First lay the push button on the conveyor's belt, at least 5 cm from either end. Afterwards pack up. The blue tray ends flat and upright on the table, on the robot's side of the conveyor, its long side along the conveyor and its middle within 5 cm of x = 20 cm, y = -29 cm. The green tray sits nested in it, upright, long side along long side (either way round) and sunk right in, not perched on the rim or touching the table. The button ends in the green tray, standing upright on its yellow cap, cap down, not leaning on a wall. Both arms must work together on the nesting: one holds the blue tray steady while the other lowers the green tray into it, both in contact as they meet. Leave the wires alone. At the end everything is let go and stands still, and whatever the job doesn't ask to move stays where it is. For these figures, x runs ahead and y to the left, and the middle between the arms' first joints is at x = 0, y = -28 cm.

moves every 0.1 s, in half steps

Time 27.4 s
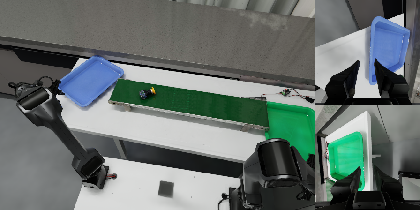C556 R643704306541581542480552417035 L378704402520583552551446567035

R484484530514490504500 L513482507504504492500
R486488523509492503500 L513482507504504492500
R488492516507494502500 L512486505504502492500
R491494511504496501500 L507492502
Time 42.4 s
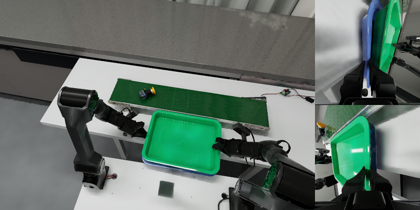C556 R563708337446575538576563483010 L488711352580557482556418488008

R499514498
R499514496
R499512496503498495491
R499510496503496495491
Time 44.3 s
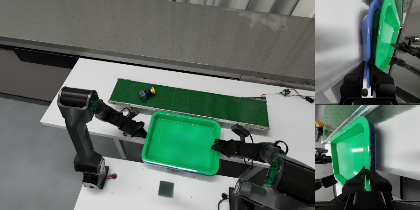C556 R562710337446575539576563484010 L488711352580558482557418488008

hold
R508500498499500498527
R516498497499500498527
R523496495499500498521
R537504492496504495500
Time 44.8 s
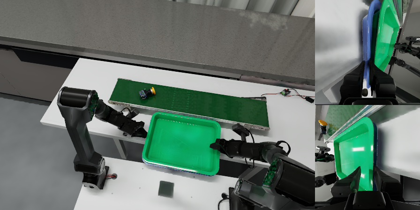C556 R562708336444573538575564487035 L488711352580558482557418489008

R540490487498504494500
R537472484
R524462490
R515464493500504506500
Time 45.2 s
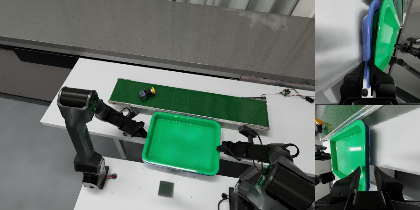C556 R569706333448577537579560487036 L488711352580558482557418489008

R506476500500504506500
R504482505500506506500
R500488508500506506500
R501488510500506506500
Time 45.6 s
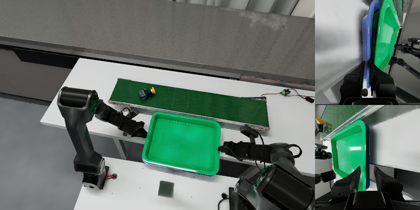C556 R570705332448577536579560487036 L488711352580558482557418489008

R501488510500506506500
R499490511500506506500
R499492509502506506500
R500494506501504504500
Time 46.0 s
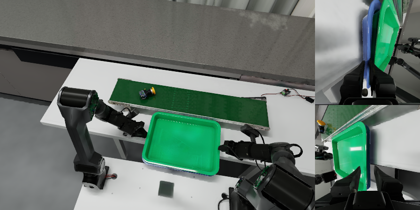C556 R570704332447576537578561486036 L488711352580558482557418489008

R500496506
R499498504
hold
hold
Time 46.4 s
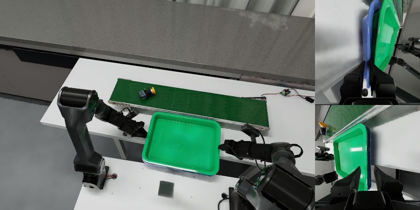C556 R570704333447576538577562485036 L488711352580558482557418489008

hold
hold
R500500500500500500464
R500500500500500500464
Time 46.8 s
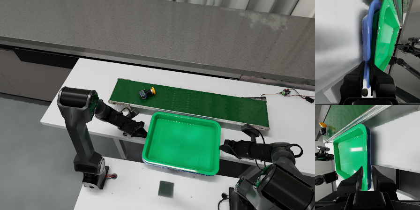C556 R570704333447576538577562485022 L488711352580558482557418489008

R500500500500500500479
hold
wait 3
R499498509
R495496518
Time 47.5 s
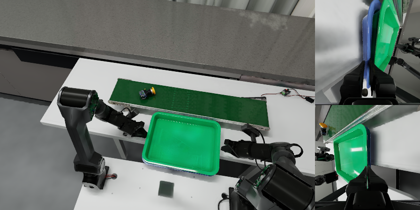C556 R570703333446575538577562485000 L488711352580558482557418489008

R493492530
R493492538
R493502532
R495512523
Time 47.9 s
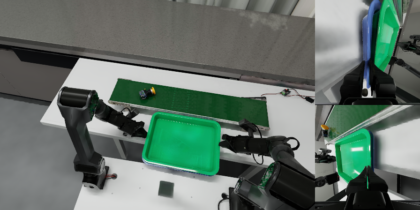C556 R568703338446575537577563485000 L488711352580558482557418489008

R493520513
R494522508
R492522502
R494520500
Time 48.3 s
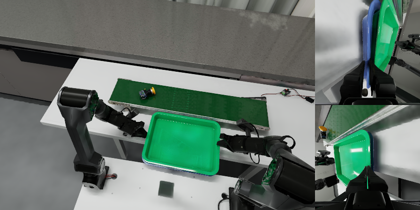C556 R567705340446575538576563484000 L488711352580558482557418489008

R495514497
R499508496
R499506496
R501504496
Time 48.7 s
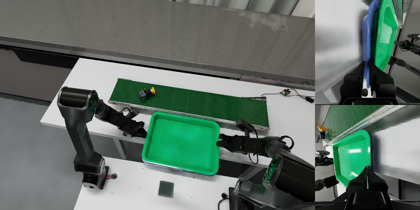C556 R567706340446575539576563484000 L488711352580558482557418489008

R501504496
R498504494
R498504494
hold
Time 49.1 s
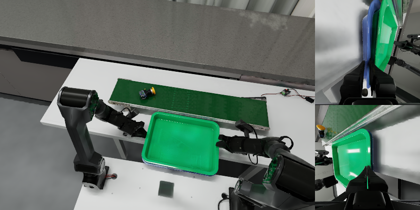C556 R566707339447576538577562484000 L488711352580558482557418489008

hold
hold
hold
hold
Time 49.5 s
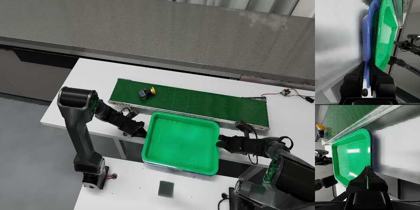C556 R566707339447576538577562484000 L488711352580558482557418489008

hold
hold
L500500500500500500509
L500500500500500500509
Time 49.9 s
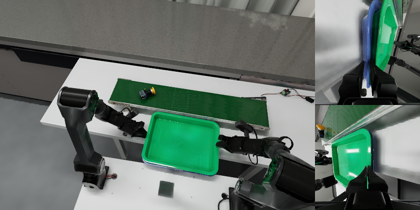C556 R566707339447576538577562485000 L488711352580558482557418489013

L500500500500500500506
hold
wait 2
L490492503
L478484505
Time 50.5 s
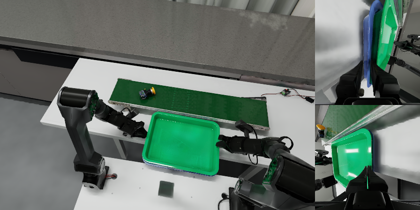C556 R566707339447576538577562485000 L488711352580558482557419489016

L470470512507504502500
L466458519516506505500
R508486500501500497500 L470446532535510510500
R516472497502500493500 L475440541551514515500
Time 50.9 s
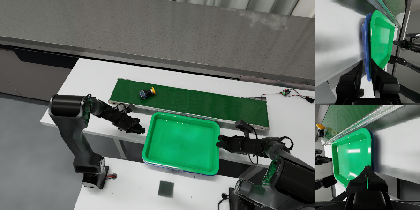C556 R567706339448576538578561486000 L482704355577562487559422478016

R530456495502498480500 L480438548560514519500
R544448492505498469500 L479440555564514522500
R557456488506498454500 L478446570566510523540
R567466485510500444500 L480450582566510523540
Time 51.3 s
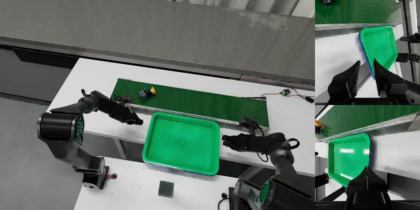C556 R572700338458582539587549491000 L480694361571570499562437453030

R571472486512500438500 L479458601570508522532
R575472491513500435500 L480464615572510523512
R571472501515502441500 L480472630574508523500
R570472509517504448500 L479476641574508523500
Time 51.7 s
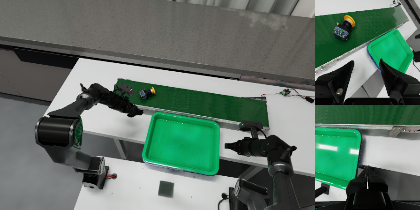C556 R581696331486591540599516498000 L477688375564575519560467427061

R555474516517504461500 L479482632565504521500
R545476522516504472500 L482484621558500517500
R534480527515506483500 L484484597544498513500
R528480529515506487500 L485484578535496510500
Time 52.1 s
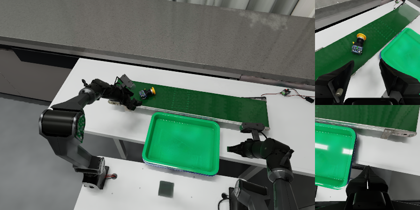C556 R585695330495591541600505500000 L476687387561573532556489418061

R524482530516506491500 L487486559525492507500
R522482531516506491500 L488488548521490506500
R522482531514506491500 L486488542516488505500
R520484531514506491500 L487488538514488504500
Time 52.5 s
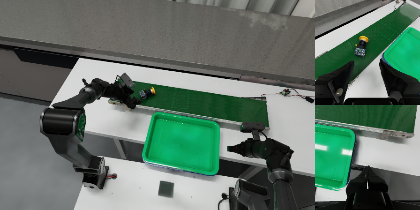C556 R585695331497590543600504499000 L476686390560572534556493417061

R519486528513506494500 L488488535512488505500
R515488522511504494500 L488490535512488505500
R509490514507502496500 L489490531511490503500
R505494509 L491492524509492503500
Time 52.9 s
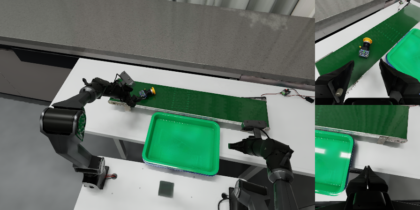C556 R587693333500588547600501497000 L475686393558571539559496419061

R503496503 L494496514505496503500
L496498508
hold
hold
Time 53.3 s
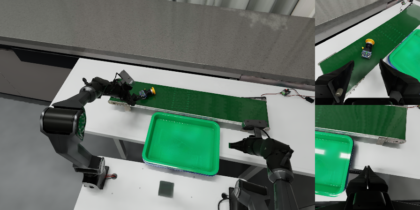C556 R588693334501588548600501497000 L475685394557571541560498420061

hold
L502504506500510500500
L504508511500520500500
L509514516500534500500
L511516515500542500500
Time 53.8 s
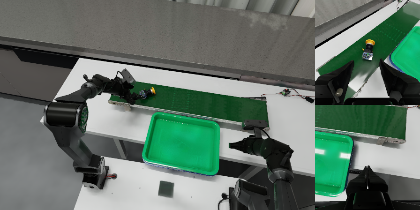C556 R588693334501588548600501497000 L476687397561571535551499414061

L521522512500534500500
L525524507499524498500
L524522503499514498500
L525516500499510496500
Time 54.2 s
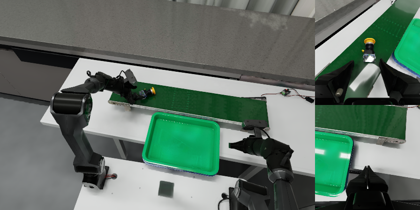C556 R588693334501588548600501497000 L478692400563573527541499409061

L525510500499506496500
L521506502
L520504502
L517502501
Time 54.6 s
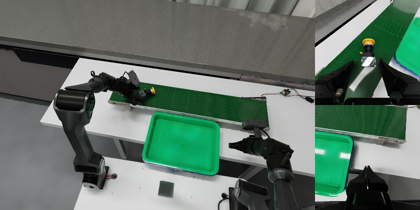C556 R588693334501588548600501497000 L481695401564573526539499408061

L517502501
L517502501
L513498500
L508492498
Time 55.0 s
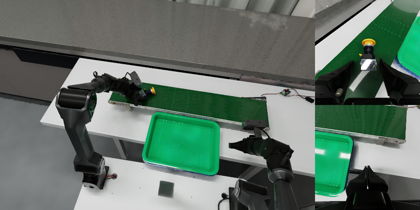C556 R588693334501588548600501497000 L482697401563573526540498408061

L505490496
L505488496
L507488496
L505488496
L505490494
L505490494
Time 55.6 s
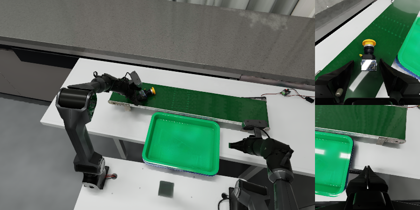C556 R588693334501588548600501497000 L482697402564572526540498408061

L505492494
L505492494
L503494495
L501498497
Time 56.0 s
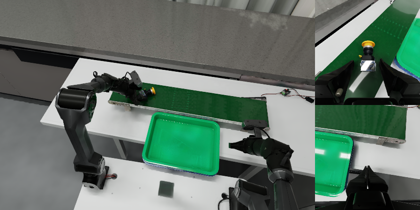C556 R588693334501588548600501497000 L483696401564572526539498408061

L501500497
hold
hold
L500502500500500500460
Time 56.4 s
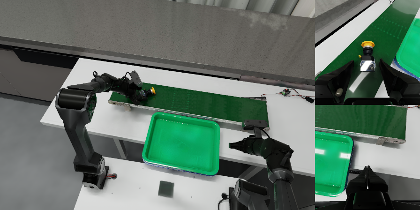C556 R588693334501588548600501497000 L483696401565572526539498408054

L500502500500500500460
L499500498500500500473
L499502498500500500486
L499502498500500500486
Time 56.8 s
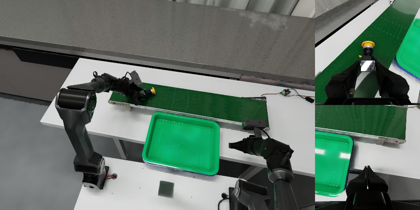C556 R588693334501588548600501497000 L483696401565572526539499408035

L499502498500500500486
L500500500
L500500500
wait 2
L500486500
L498470501
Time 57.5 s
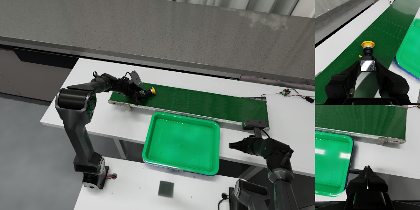C556 R588693334501588548600501497000 L483695401565572526539498408035

L515454481481486493490
L532442463466474486490
L553450435441456479490
L566462416425446473490
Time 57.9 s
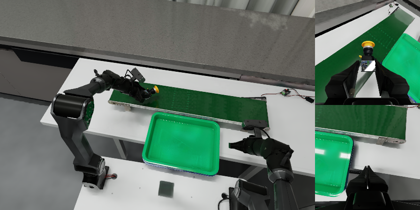C556 R588693334501588548600501497000 L489687394567571522552477418035

L567476401412438475490
L564484396407434477490
L557486400406432481490
L550490407405430486490
